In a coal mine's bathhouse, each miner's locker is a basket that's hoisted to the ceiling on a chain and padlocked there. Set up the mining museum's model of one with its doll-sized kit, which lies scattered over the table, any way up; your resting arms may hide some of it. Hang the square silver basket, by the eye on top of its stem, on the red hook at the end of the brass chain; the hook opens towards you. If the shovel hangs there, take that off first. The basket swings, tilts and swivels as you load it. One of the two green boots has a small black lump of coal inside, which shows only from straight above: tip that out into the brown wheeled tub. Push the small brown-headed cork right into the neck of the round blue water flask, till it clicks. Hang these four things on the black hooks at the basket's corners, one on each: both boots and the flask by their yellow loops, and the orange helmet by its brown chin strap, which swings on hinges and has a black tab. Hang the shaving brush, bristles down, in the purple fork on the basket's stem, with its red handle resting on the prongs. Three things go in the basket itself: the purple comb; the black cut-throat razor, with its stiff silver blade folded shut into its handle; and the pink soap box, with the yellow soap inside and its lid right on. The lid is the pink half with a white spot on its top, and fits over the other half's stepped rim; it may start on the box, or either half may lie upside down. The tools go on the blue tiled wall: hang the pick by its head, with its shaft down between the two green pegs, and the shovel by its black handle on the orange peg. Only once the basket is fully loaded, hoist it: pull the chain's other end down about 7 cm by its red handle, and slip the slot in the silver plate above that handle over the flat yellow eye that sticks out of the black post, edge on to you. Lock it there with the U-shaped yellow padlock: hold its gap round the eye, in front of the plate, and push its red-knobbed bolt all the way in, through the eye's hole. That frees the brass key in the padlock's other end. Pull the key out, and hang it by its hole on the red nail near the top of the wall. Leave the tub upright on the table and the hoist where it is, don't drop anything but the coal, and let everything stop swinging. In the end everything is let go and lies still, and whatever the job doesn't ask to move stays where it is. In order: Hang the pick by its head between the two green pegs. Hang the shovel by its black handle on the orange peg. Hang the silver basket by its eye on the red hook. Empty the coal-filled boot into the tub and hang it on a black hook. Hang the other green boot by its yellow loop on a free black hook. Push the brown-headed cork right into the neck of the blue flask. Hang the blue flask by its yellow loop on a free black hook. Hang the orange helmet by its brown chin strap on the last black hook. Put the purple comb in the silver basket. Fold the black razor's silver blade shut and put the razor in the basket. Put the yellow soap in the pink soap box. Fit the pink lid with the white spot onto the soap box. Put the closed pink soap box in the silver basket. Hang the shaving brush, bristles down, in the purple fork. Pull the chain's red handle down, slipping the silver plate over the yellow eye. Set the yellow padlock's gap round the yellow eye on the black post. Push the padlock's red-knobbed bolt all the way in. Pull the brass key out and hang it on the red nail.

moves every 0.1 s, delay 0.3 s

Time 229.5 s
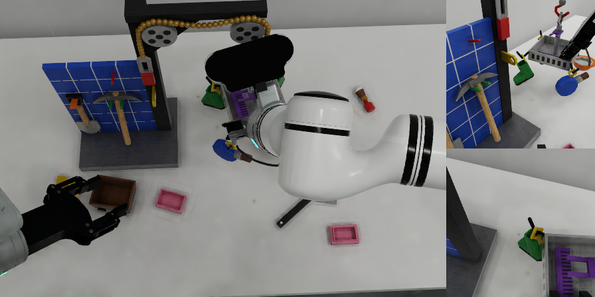C566 R506671338488587547596497528023e567588286 L458663307559559555569500427049e395581222

R502482490
R503478489
R504478490
R503487494
R501496499
hold
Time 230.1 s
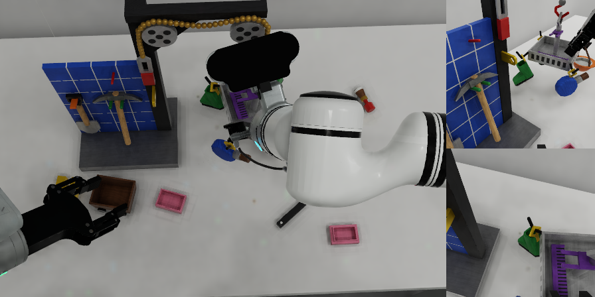C566 R506664334488587547596498529023e569586287 L458663307559559555569500427049e395581222

hold
hold
hold
hold
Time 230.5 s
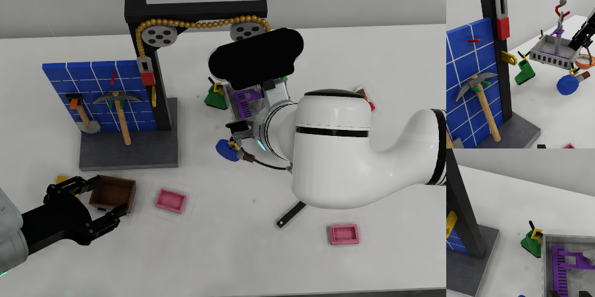C566 R507662333488587547596497529023e570585288 L458663307559559555569500427049e395581222

hold
hold
hold
hold
R511501495502497502500 L511505498499500501474
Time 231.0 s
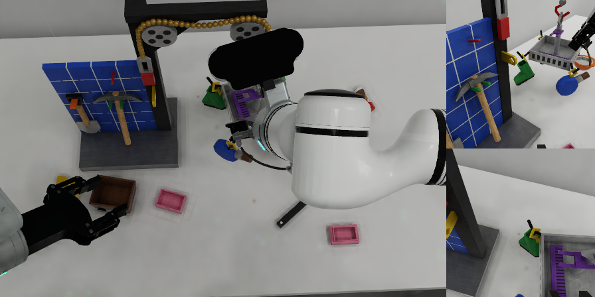C566 R507662333488587547596497528023e570586288 L458663307559559555569500427049e395581222

R521501490503494503500 L521510497498500502474
R535502488504492503500 L531512496498501502483
R536500489505491504500 L533514498499501502500
R535502490504493503500 L531512498499501502500
R534501490504493503500 L532512498499501502500
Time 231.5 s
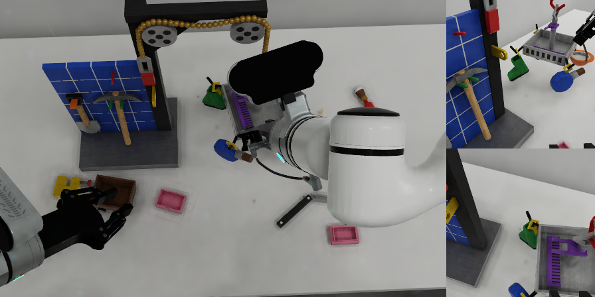C566 R511662330482586548594500535023e579587286 L463666305558561554569499428025e395582225

R534501488505491504500 L533513498499501503500
R537502487505491503500 L535513497498501502500
R539502487506492503500 L535512498498501502500
R538502486506492504500 L536513498498500502500
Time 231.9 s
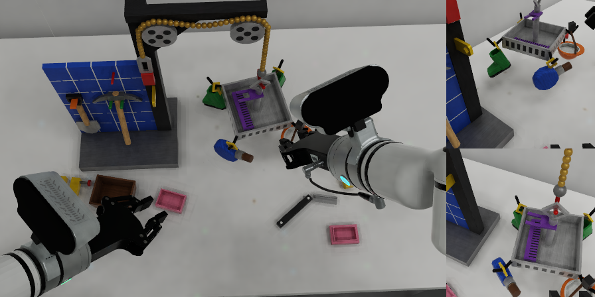C566 R523662325470581550588504547023e600586278 L474673304555565552568500427024e398586233

R538503485505492503500 L536513497498500502500
R537502485506492503500 L536513496498501502500
R537502485506492503500 L535515496498501503500
R537503485506492503500 L535514496498501502500
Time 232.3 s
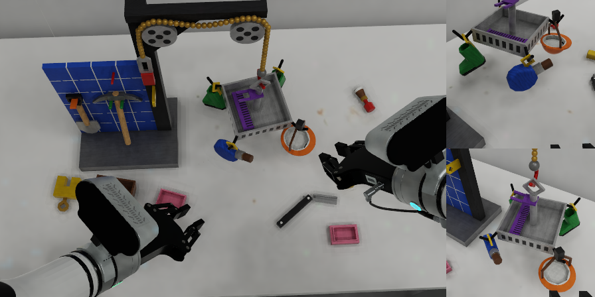C566 R536662320459575552581505558023e618581263 L487679303553569549568500427024e404591244

R534501486506492503500 L534513496498501502500
R530502486505494502500 L529512496498501502500
R524501489504495502500 L525510496
R519501491503496502500 L520509497499501501500
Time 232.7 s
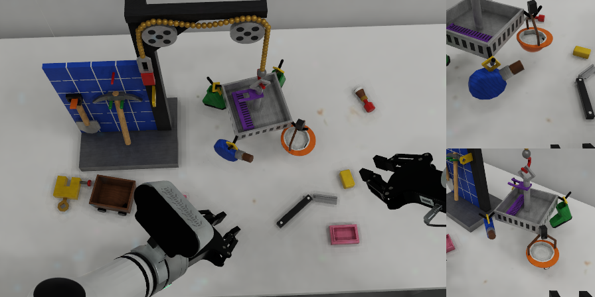C566 R549663315448568552573504568023e628575247 L500685302551572547568500426024e414597252

R513501494503497501500 L513506498e514503508
R510501494502497501500 L511504499499500501500
R509501495502498501500 L509504499
R509500496502498500500 L510504498
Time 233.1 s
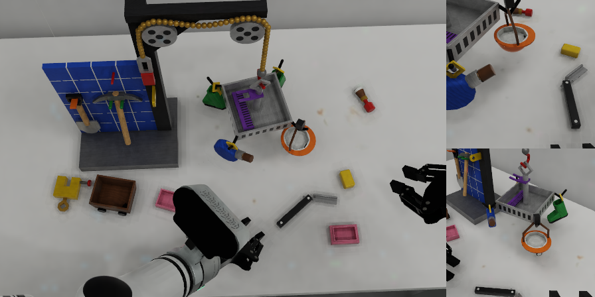C566 R558663312443563552569502573023e630574238 L509689301550574545567500426024e422600256

R507501495501498501500 L508504498499501501500
R506500496502498501500 L507504499
R507501497 L507503500
R505500496501498501500 L506503499
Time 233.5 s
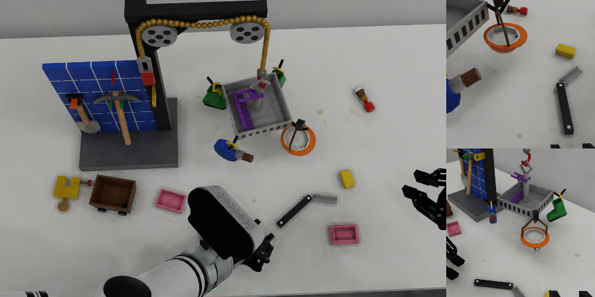C566 R562663310440561552566502575023e630574236 L512691301549575544567500426024e426601258

R504500497 L505502499
R502500498e499504494 L502502499
Re499504494
hold
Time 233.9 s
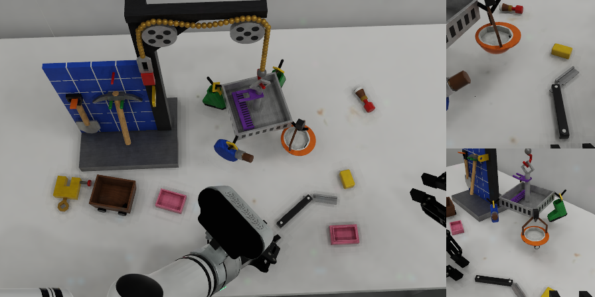C566 R564663309438559552565501576023e630575234 L515692301549576543567500425023e429602259

hold
hold
hold
hold
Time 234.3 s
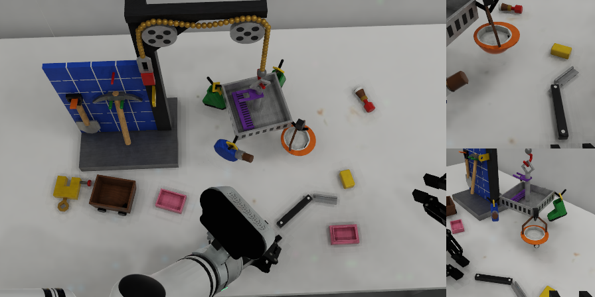C566 R565663309438559552565501576023e630575233 L515692301549576544567500425023e429602259

hold
hold
L506500506499500501500
L512500511
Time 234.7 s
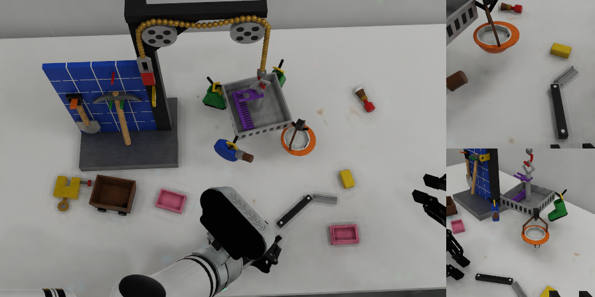C566 R565663309438559552564501577023e630575233 L515692300549576543567500425023e429602260

L511498510
L509501507
L508503507
L509503507
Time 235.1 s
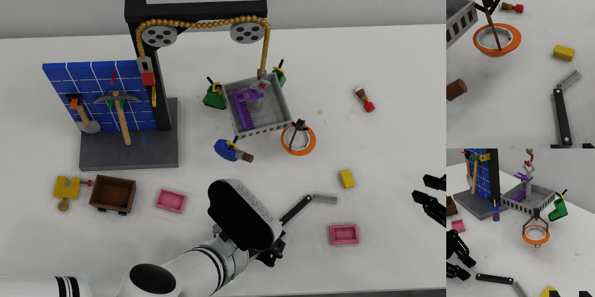C566 R565663309438559552564501577023e630576233 L517693303548577543567500425023e432601262

L507501503
L505502502
L504504503499500500500
L504505504
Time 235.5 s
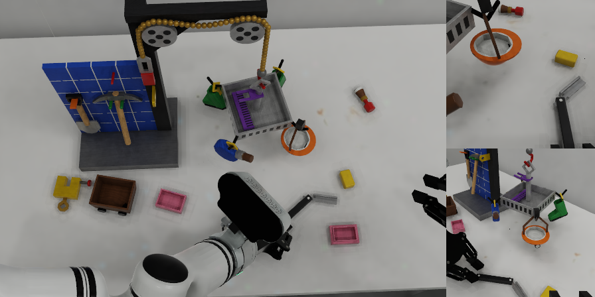C566 R565663309438559552564501577023e630576233 L520694305548577543566500425023e436602264

L505504504
L504502502
hold
L500501500500500500476
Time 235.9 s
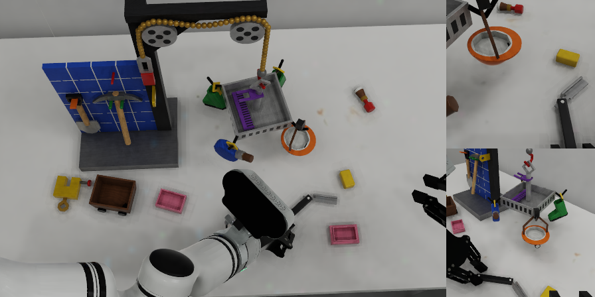C566 R565663309438559552564501577023e630576233 L521696307548577542566500425023e438602264

L500502501500500500476
L501501500500500500487
L500500500500499500490
L500500500500499500490
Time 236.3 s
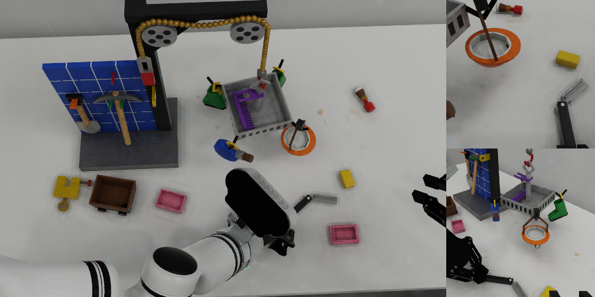C566 R565663309438559552564501577023e630576233 L522696307548577542566500425011e439602264

L500501500500500500490
hold
hold
hold
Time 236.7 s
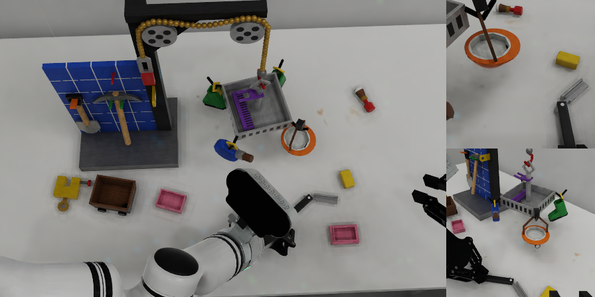C566 R565663309438559552564501577023e630576233 L522696307548577543566500425010e439602264

hold
R491504503497498494478 L499488500
R482507505494495489478 L499475500500501501490
R477505509493492486488 L495465503508511501490
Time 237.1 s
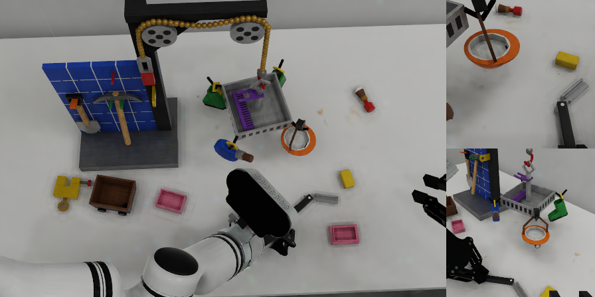C566 R565663309438559552564501577023e630575234 L522696307548577543566500425010e439602265

R479507511492492484500 L489464504515521502490
R478505514493491485500 L484469505519524502490
R477503515493490485500 L484472506521525501490
R475504515493490486500 L488485503512514501490
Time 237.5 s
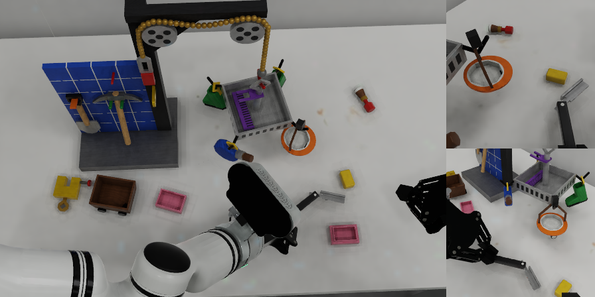C566 R557667308444573540560501580000e628567251 L522686306552575542558506418010e434597268

R471503515493490487500 L493496503503503501490
R472504512492490488500
R471503510492490489500 L501498500
R481502505496493493500
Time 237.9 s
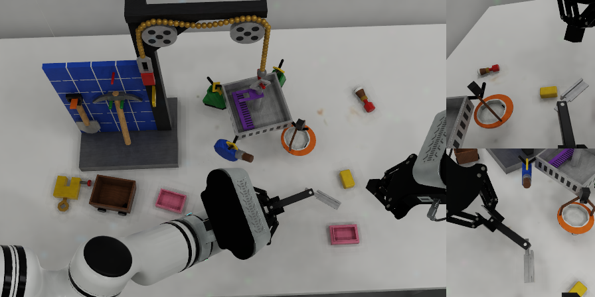C566 R548671312457587524550500587000e610553280 L517678307561567542535525410010e423592267

R490500502499496498500
hold
R502500502
hold
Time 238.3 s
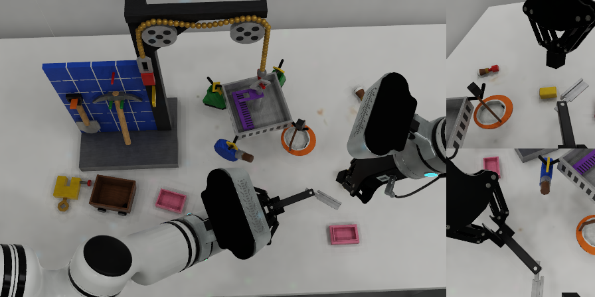C566 R539672314466593513541502591000e585545293 L517678307561567542535525409010e423591267

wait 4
R497509500502500500500
R493518500503500500500
R492518496502500500500
R493514495502499500500
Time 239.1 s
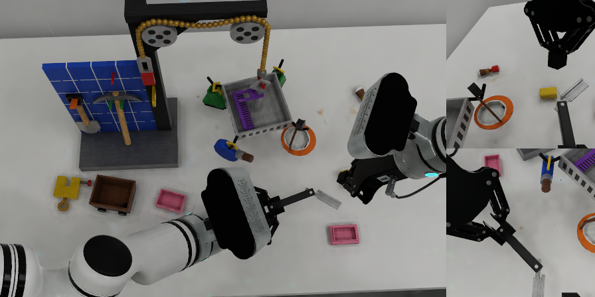C566 R540673315467593513541501591000e584546293 L517677307561567542535525409010e423591267

R494508493
R495506489
R496505487
R496505484
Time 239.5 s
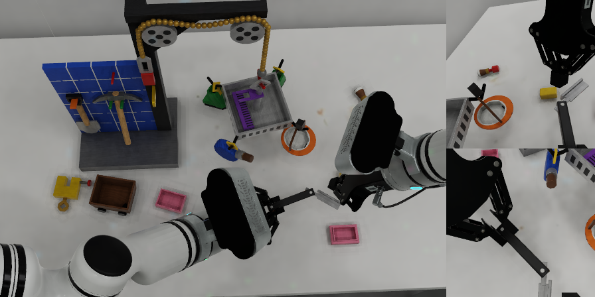C566 R537679314467593517541498591000e585552294 L517677307561567542535525409010e423591267

R492505483
R488505485
R485504488
R483503490
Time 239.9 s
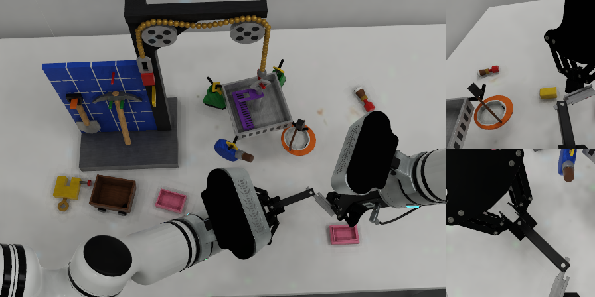C566 R536681309467593517541498591000e586555293 L517677307561567542535525409010e423591267

R480501494
R479500497
R480499501
R481499505
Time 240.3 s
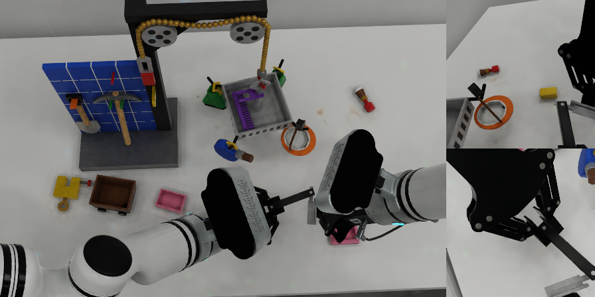C566 R531682304467593517541498591000e583557294 L517677307561567542535525410010e423591267

R486498506
R490498505
R496499504e490496501
R498499502
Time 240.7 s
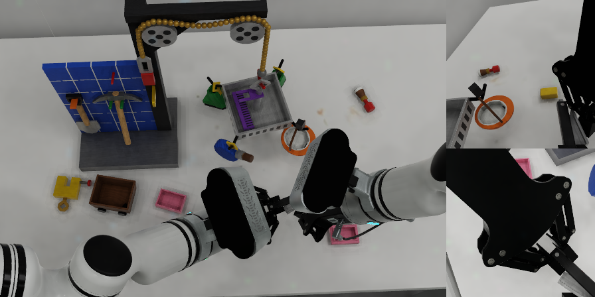C566 R524682305467593517541498591000e576557295 L517677308561567542535525410010e423591267

R500501496
R502502491
R503500490
R503497494
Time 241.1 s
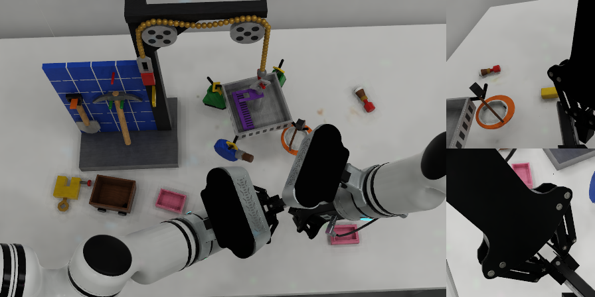C566 R523682305467593516541499591000e573556295 L517677308561567542535525410010e423591267

R504492499
R505488499
R507486498
R510487498
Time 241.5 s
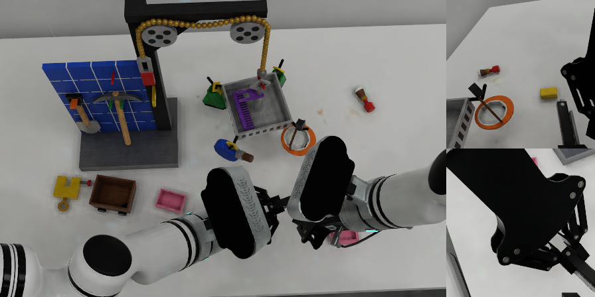C566 R524681302467593516540499591000e575556295 L517677308561567542535525410010e423591267

R509491498
R508495499
R506496499
R506496499
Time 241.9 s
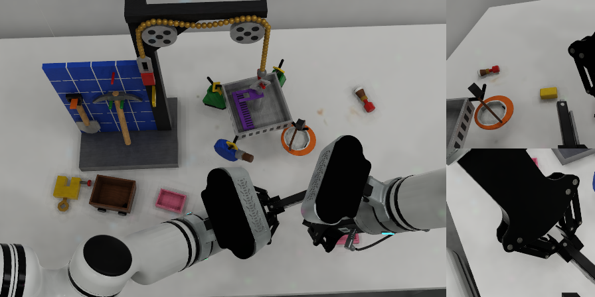C566 R528677300467593516540499592000e579553295 L517677307561567542535525410010e423591267

R506497499
R505497499
R503498500
hold
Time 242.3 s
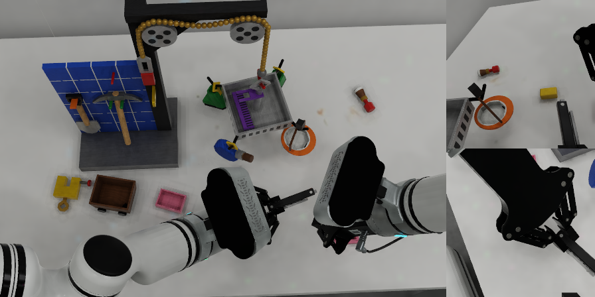C566 R530676299467593516540499591000e582551294 L517677307561567542535525410010e423591267

hold
hold
hold
R510496504504503504500 L503490507497493500490
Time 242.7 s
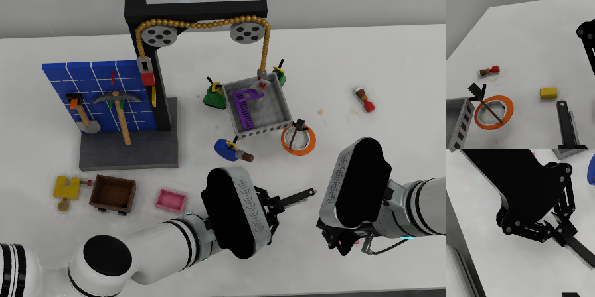C566 R532675299467593516541499591000e586552293 L517677307561567542535525410010e423591268

R521492507507506508500 L505479514494485500490
R536491509508510511500 L509466521492479500490
R540489512509511512500 L509461524491475500490
R546490510509511513500 L509465521493475499490
R545490508509510513500 L506474515494476499490
R547493504507509512530 L500486511494475499490
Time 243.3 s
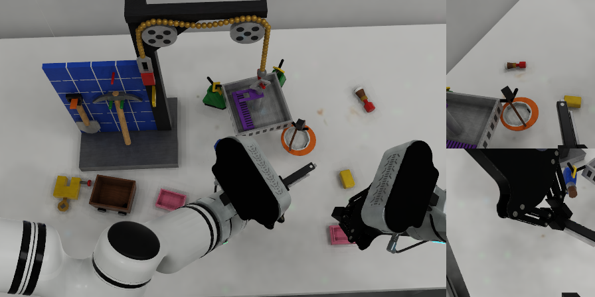C566 R538671302456585528548496588000e606558282 L518668314550572549556516419010e429586275

R531499497503506507530 L501494505496485499490
R530501495502506509523 L498499504496484499490
R523493502505505513506 L493501508496475497490
R532497500504508513500 L492505507497471496490
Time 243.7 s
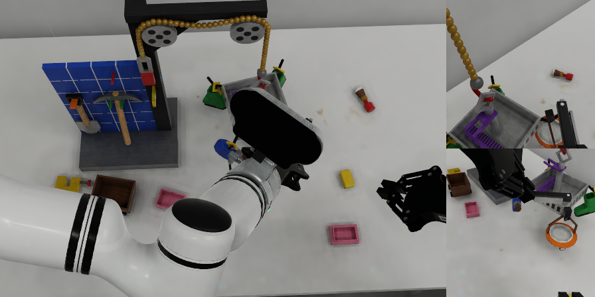C566 R556666308446571545560495580025e628571245 L519659321532575557582508443010e442585279

R509498496501504509500 L491510503498472496490
R501500499499502504500 L490512503500472496490
R496500499e497505497 L489514502501472496490
R498500499e497504497 L489515502502471495490e535507488
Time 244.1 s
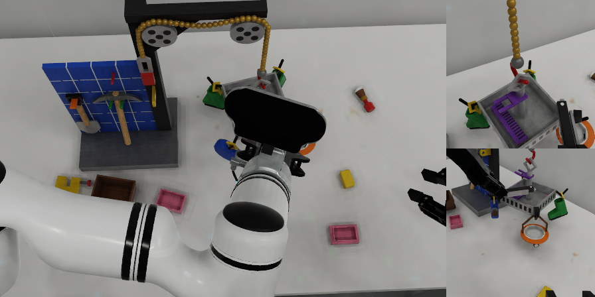C566 R565663310440560552564498577030e627581227 L514660325515577563596503474010e450590277

R498500499 L495509500501484497490e522500495
R498500499 L501502499
hold
hold
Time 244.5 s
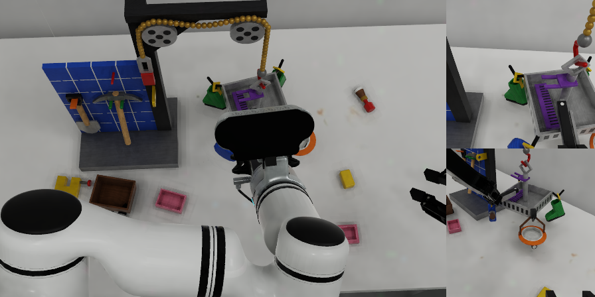C566 R565663310439559552565500576030e626583225 L509665326494575566599496513010e462595273

hold
hold
hold
L498500508
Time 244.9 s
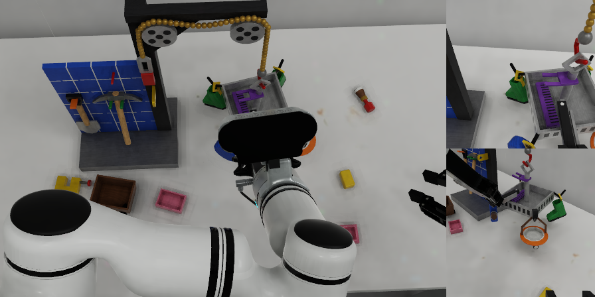C566 R564663310439559552565500576030e626583225 L509665326494575566599496514010e463595273

L496499516501500500490
L493499520
L494499517e500487510
L495499514e501485511
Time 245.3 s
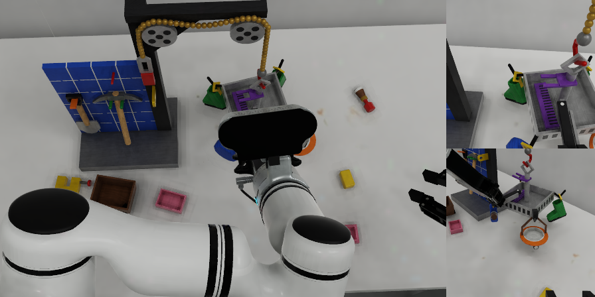C566 R564663310439559552565500576030e626583225 L509665328494575566599496513010e463594273

L497498511
L497499509501499501490
L497500507
L498500507
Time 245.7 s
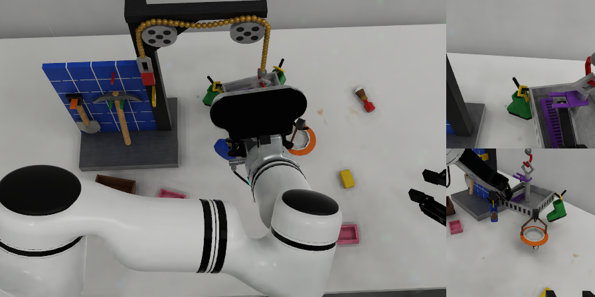C566 R564663310439559552565500576030e626583225 L507665334494575566599496514010e462591276

L498500507e501490507
L497500509501500500490e501488508
L498498509
L498498505
